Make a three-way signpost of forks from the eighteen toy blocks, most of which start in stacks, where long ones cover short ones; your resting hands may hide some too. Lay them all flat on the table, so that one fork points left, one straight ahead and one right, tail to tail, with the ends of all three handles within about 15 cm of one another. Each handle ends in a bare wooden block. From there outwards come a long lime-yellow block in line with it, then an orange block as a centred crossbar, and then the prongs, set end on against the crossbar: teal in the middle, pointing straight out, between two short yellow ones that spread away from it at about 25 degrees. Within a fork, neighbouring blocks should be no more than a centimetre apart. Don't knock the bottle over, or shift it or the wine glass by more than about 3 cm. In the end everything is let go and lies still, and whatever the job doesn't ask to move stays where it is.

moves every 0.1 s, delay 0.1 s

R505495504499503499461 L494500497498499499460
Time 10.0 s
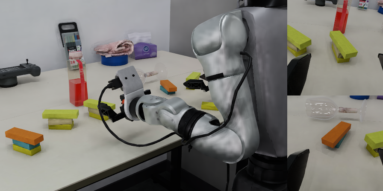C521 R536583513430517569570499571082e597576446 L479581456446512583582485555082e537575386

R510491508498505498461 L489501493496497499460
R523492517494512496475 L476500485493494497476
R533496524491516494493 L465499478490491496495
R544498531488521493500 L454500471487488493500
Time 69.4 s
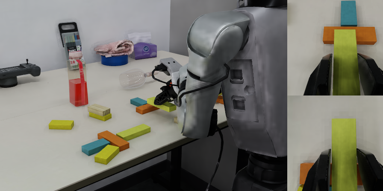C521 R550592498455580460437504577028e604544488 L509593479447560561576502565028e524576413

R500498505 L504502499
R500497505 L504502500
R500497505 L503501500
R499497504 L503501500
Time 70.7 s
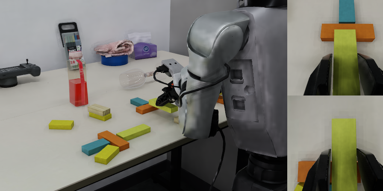C521 R550592499455580461437503578028e604544488 L511593479448560561577501564028e524577413

R498500495e502499499 L502502500e498499501
R495501487 L502502501
R495501489e503498499 Le498499501
R492501483 L501501501
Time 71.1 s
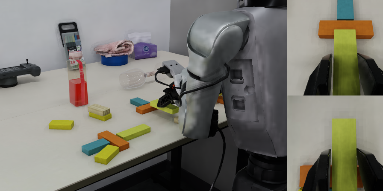C521 R549592496455580461437502578028e605544487 L512594478449561560577501564028e524577413

R491502481 L502501501
R493501485e502500499 Le499500501
R494503485500501500490 L500502500500499500490
R495504488 L499505500
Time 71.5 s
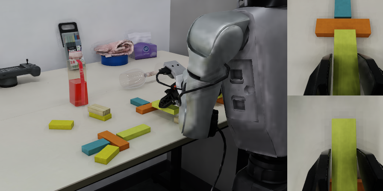C521 R547592492454581462438501578028e605544487 L513595479449561561577500564028e524577413

R496506488 L499508500
R498510494 L499509500
R499514495 L498508500
R500513498 L498507499
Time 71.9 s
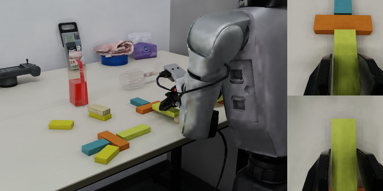C521 R546595489454580462438502579028e606545487 L513598479449561560576500565028e524577412

R502511500 L498506499
R501506500 L498504499
R500504499 L498502500
R499502498
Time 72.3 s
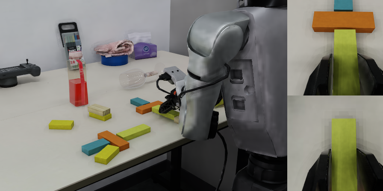C521 R546597490454580463439502579028e605546486 L513599479449561560576500565028e524577412

R499502497
R499501497
R499501497
R499501498
hold
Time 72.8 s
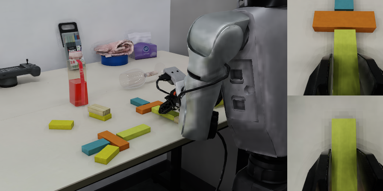C521 R546598490454580462438502579028e605546486 L513599479449561560576500565028e524577412

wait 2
R500500499499499500515 L500500500500500500514
R500500499500499500515 L500499500500500500513
R500500500500500500512 L500499500500500500510
R500499502
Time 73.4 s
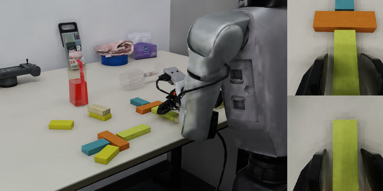C521 R546598489454580461438502578041e605546486 L512599479449561560576500565040e524577412

hold
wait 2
R500489501 L501490500
R500489501e502494501 L500490500e499499504
R499482499 L500483500
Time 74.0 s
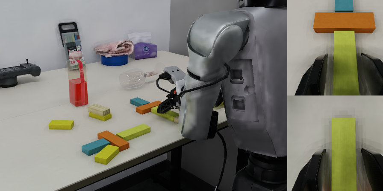C521 R547596490455581463438501578041e606545486 L513597479449561560577501564040e524576412

R500475502498504501500 L495475499
R503466506499508500500 L492467497501499500500
R507471514499518501500 L483473495502499501500
R509477520498525501500 L476482492502498502500
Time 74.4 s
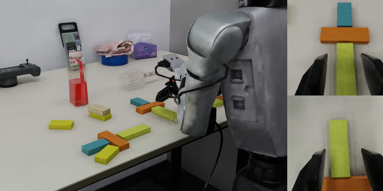C521 R548588493453581467444501583041e608540486 L511589479448560561576500564040e523576415

R513488528498533502500 L468491490503497503500e496501493
R514494533499537502500 L465496490503497503500e495502489
R516497536499540502500 L462499490503496503500
R516496538499540502500 L462499491502496502500
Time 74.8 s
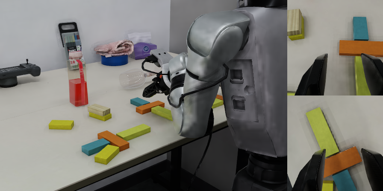C521 R553585505442581491486501599041e613534484 L499585475444556562575501566040e520576412

R519497539499541501500 L464500492502496501500
R520498540500541501500 L466500494501496500500
R522499539499541500500 L468500496500496498500
R522499539499541500500 L469501498499496497500
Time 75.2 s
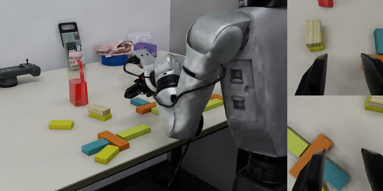C521 R560584520445581520534500594041e615534483 L487585474441554560572501569040e514575410

R523501538498542501500 L469502498497496496500
R523500538499541501500 L470503499496496496500
R524500537499541500500 L472503501496496494500
R525500536499541500500 L473504501495496494500
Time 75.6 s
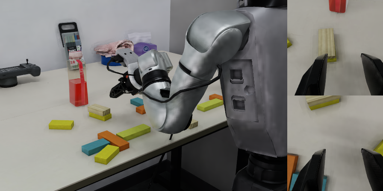C521 R567584536461581545575500566041e612538484 L478585474442558556570501572040e509572413

R526508534498540500500 L474505502494496493500
R526514534498539500500 L475506502493496492500
R523516528498534499500 L479509502494497493500
R521515523499528499500 L483511501495497494500
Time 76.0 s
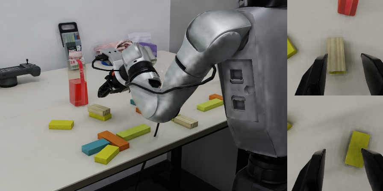C521 R575587549484581557597501525041e605544487 L470586476445566550568500574040e505568417

R516512515499519499500 L487508500497497496500
R511509510499512499500 L489504500499497497500
R507505505500506498500 L492500499
R504503501500502498500 L494498499
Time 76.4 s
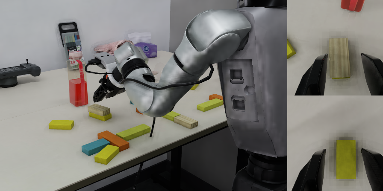C521 R579590553494582558600502507041e601545489 L468590476448571547567500574040e503566418

R502502500 L495497499
R501502499 L495497499
R501502500 L495497500
L496497500
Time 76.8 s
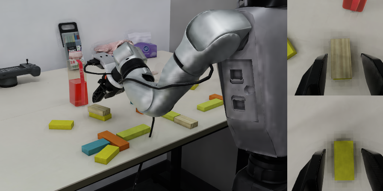C521 R579590553495581558600501507041e600545489 L468589476447571547566500575040e502566419

L497498500
hold
hold
hold
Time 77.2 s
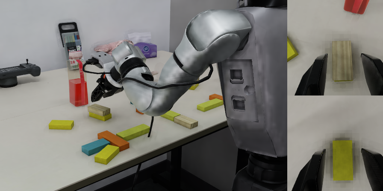C521 R579591553496582558600500507041e600546489 L467589476447570547566499575040e502566419

hold
R499506503 L499506500500499501505
R499512506 L497513501500498501505
R501518506 L497520501
R503521506500499499500 L498524500
R503517504 L500519500
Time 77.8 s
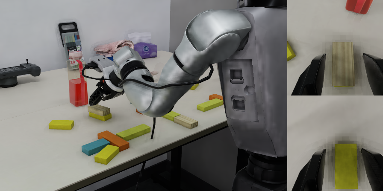C521 R578596555494582557600501508041e597546490 L466594477445570547564499577044e503566418

R503512502 L501514499
R503506500 L501509499
R501502500 L502506499
R501501500500500499460 L501504498499500499460
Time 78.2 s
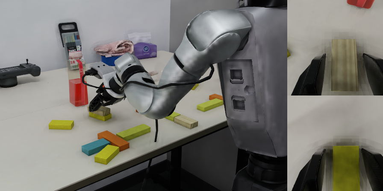C521 R578598555494581558600501508041e596547490 L465596477445569547564499577044e503567417

R502501499500500499460 L502503498499500499460
R501501499500500499472 L502503498499500499470
R501501499500500500472 L501503499499500500471
R501501499499500500472 L501503499499500500471
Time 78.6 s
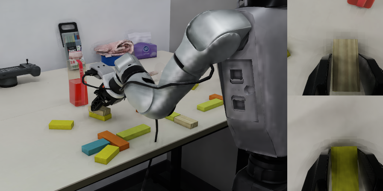C521 R579598555495581558600500508029e596547490 L465596477445569547564499577029e503567417

R501491499 L502493499
R502481499 L502483499
R492469497 L504472499500504499490
R483464493 L505464502502509500490
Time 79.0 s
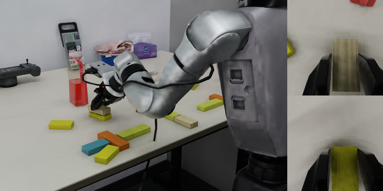C521 R580594555497582557600498508029e597546490 L466593476446571545565501576029e502566417

R466467485501498502490 L510474499501519500490
R455471478501497502490 L514486497501527500490
R443482471501496503490 L520494496501535499490
R437490466500496503490 L526498496501541499490
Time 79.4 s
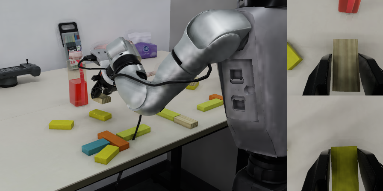C521 R566585548496582558599498511029e594549489 L469586474460570559583501555029e496561412

R435494465500496502490e462527493 L528499495501543499490
R436494466501497502490e455524491 L527499495501543499490
R438492468502497501490 L527500495501543499490
R443492471503498499490 L526501494501543499490
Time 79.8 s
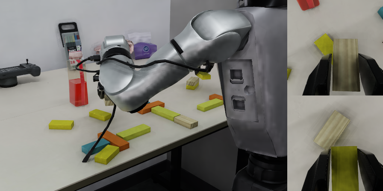C521 R542585534490583555599501516029e581556486 L478587470497572569600498506029e489553400

R439495469503497499490 L524504494503543500490
R439499467502497499490 L521509493503542500490
R441504468502498499490 L519512492502541501490
R442508469502498499490 L516511491501540502490
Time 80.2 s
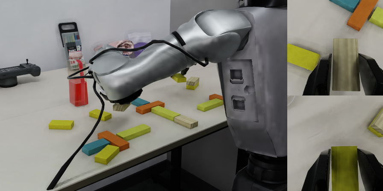C521 R522585523488582555598501520029e567557482 L487590468530570565592496461029e487548397

R451512475503498499490 L512510491501534502490
R460513480503499499490 L510509492501528501490
R474512488 L505505495501518501490
R482510492 L502501498502511501490
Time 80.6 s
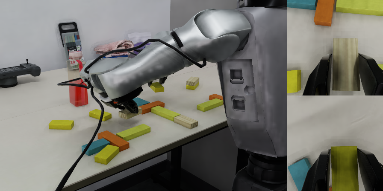C521 R505590514488582555598500522029e555553476 L493594465553570548569496428029e487549401

R491505497 L499498500502505501490
R493499499 L498497502
R494495500502498501490 L497496503
R494494499502497501490 L497495503
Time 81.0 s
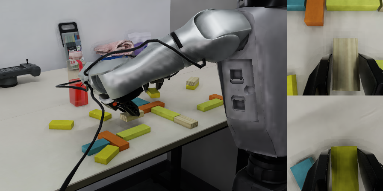C521 R503593513489583556598499520029e552552474 L493595463557570544564497423029e487549402

R494494498502497501490 L497495503
R494493498502498501490 L497495504
R495495499 L497496503
R497496499 L497497502
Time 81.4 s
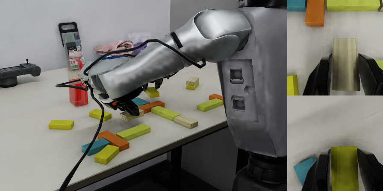C521 R502592512488582556598500522029e552552474 L493594464556570544564497423029e487549402

R498499499 L499498502
hold
hold
hold
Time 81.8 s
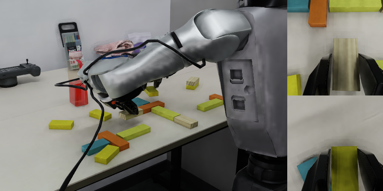C521 R502592512488581557598499522029e551551474 L493594464556570545564498423029e487549402

hold
R500501502 L506500499
R501503503 L511500497
R501505503 L525500493
R502505504 L534501490
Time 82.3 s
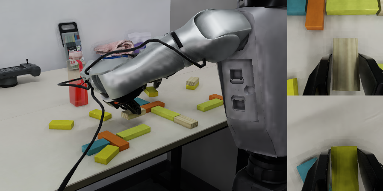C521 R501592513487582556597500523029e551551474 L496594463556570545564498423029e487549400

R502506504500502500490 L537502490
R501505504 L535503492
R502507503 L525505494
R500509501 L517508494
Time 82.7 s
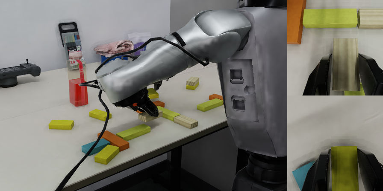C521 R502594514488582557598500521029e551551474 L507594461556569545564499423029e488549396

R500509500 L508513495
R501510499 L504517495
R500507499 L501516496
R500507498 L499514495
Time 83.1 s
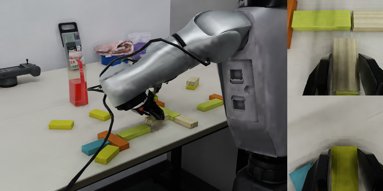C521 R501597513488581557598500521029e550551473 L509598461556569546564498423029e489551395

R501505499 L500509495
R501502499 L501506496
L502505496
L502505496
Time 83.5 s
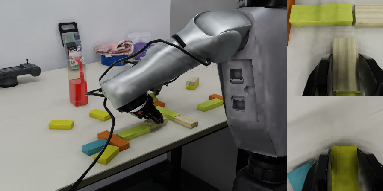C521 R501598513488581557598500521029e550551473 L509599460556569546564499423029e489551395

R501502500 L502504496
R502503500 L502504496
R502503500 L502503498
L501502499
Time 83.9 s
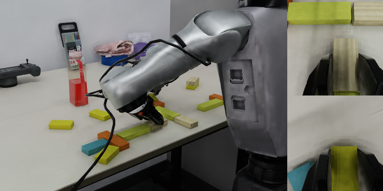C521 R502598513488582557598500521029e550551473 L509600460556569545564498423029e489552395

hold
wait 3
R500500500500500500515 L500500500500500500515
R500500500500500500515 L500500500500500500515
R500500500500500500512 L500500500500500500511
